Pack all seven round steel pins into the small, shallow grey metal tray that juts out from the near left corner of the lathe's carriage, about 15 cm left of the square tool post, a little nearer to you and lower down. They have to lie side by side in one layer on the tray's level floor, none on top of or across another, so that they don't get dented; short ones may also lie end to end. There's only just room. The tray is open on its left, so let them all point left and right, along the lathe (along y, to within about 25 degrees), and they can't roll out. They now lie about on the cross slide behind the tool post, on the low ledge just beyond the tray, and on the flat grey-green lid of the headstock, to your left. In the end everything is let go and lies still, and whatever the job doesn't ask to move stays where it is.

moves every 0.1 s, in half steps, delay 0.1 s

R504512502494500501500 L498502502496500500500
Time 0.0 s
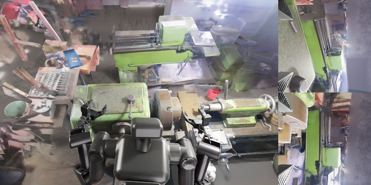C556 R599756385482527595598499519103e583775257 L433755398533527590594504465104e431780274

R508524503490500499500 L496504502490500499500
R514536505486502499490e544482496 L492500505488498501500
R516546505482502500491e550478496 L491498509486498501500e444494551
R520562502476500498484 L491502511482498502494e436492568
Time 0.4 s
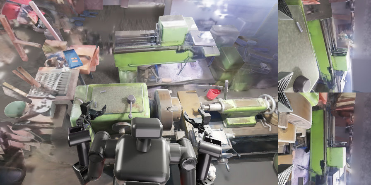C556 R601761386483534593598501518100e588774258 L433758398533535588594499465104e426780279

R519566506476500498488 L481508510480496504494
R519566508476502498485 L483504513480496502492
R519566508476502498489 L485508515476494500494
R519564508476500498485 L471518511468490501493e362402526
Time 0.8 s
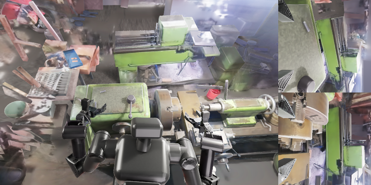C556 R605775387484550585599503517082e597771261 L432760400532546583594495467097e414776291

R521566508476500498489e549482528 L468520507462490501495e355380520
R521566508476502498485e549482532 L464522505458488502494e355356512
R521568506474502498489 L464528503454488502500e364342510
R521564508474502498485 L464538503454488504494e391346517
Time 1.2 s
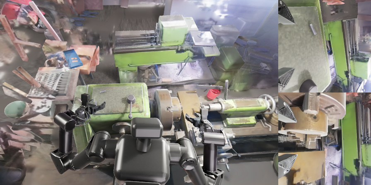C556 R609788388486564575599504515066e606768267 L429762402528559575596489473090e395761293

R521564510476502498489 L470542503460492507495
R519564510476502498484 L482536502466494507494
R519566508474502498489 L482528506468492507500
R521564510474502498485e536478551 L482526506470492505494
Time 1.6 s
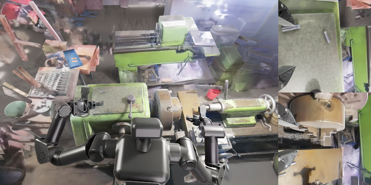C556 R614802389488577562599506512049e612766277 L424768403522577559597485483084e380736299

R521562510476504496489e537476553 L483526508470492505500
R527564508474504496487 L483524508470492507494
R521566508474502498492 L481522508473492508500
R523564510474502496495 L480520506472490506495
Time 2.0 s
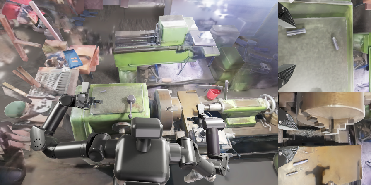C556 R618816391491588547599506509034e618763288 L421772405517588544599485492078e377720308

R523564508474504496500 L482520506472490506500
R523562510474504496500 L481518508473490508495
R523562510474504496500e512470575 L481518508473490508500
R525560512473504494500 L481516508473490510495
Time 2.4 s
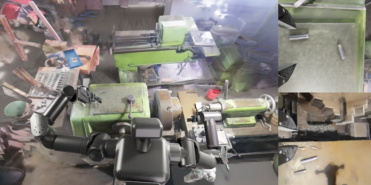C556 R622830392494595529600505505031e620760301 L418775406512595527599487502074e379706319

R527560514473504494500 L482516506473490510500
R519554512476502496500 L484516505477490510500
R515546513482502498500 L484516503481492508500
R511534511486502497500 L488512501484494505500
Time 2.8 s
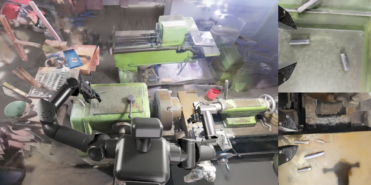C556 R627842393498599512600502502031e620755316 L416778408505599512599493511070e384696331

R507528507490502499500e492478547 L492512501488496505460
R503524510492500499500e493478539 L494512501490498505460
R516518503492500497500 L494510501492498505468
R508514505494500499500 L494508501494496503487
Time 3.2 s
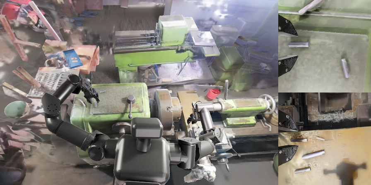C556 R629848394499600504600501501031e618752325 L414779408502600504599497514038e388693336

R502510504 L496506498494498503500
R498510504 L496508498
R500510502498500500500 L498510498
R500512502 L498512498498498500500
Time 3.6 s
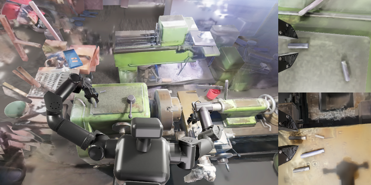C556 R630851394499600502600501501031e616751328 L414780408501600501599499515031e390692339

R498512504 L500510500
R498510502498502500500e499490512 L500508500496498500500e511492511
R498504500e501488510 L500506500e509490509
R510498503
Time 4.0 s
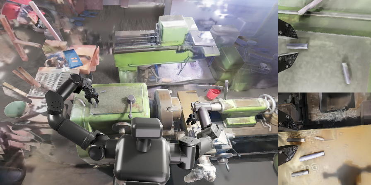C556 R629853394498600500600502500031e615751330 L413782408501600500599499517031e390692340

R506498503
hold
hold
hold
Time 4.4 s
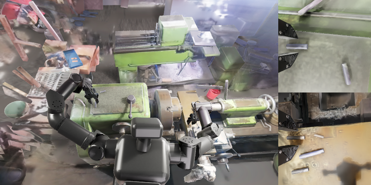C556 R630853394499600500600501500031e615750331 L413782408501600499599500517031e391691340

R498512502500500500494 L502512498
R496520502500500500494 L502522498
R496520500500500500495 L504522496500502500500
R498516500500500500492 L502520496500502500492
R500514498500500500493 L502518496500502500492
